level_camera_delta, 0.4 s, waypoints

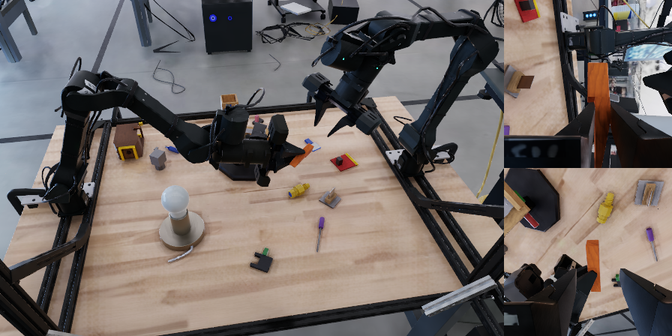R 166 492 657, -40 92 -3, 72 29 -63, 36. L 112 550 629, 96 20 17, 21 -98 -5, 12. Camera 726, 0 69 73, 100 0 0

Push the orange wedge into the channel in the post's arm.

R500509501498499496501 L505501499504503499488
